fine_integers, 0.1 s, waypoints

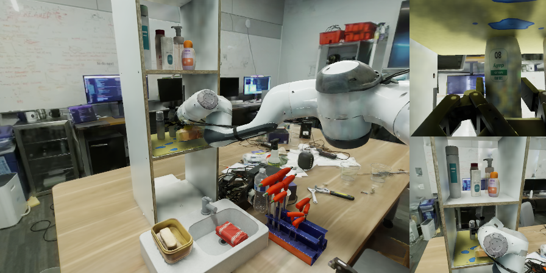R 936 12 376, 90 -7 -43, 8 100 1, 43. Camera 73 432 596, 79 -55 -28, -57 -82 0
93581,1229,37644,854,20085,-460,4319

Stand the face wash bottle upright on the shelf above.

86529,1891,41024,780,20080,-452,276
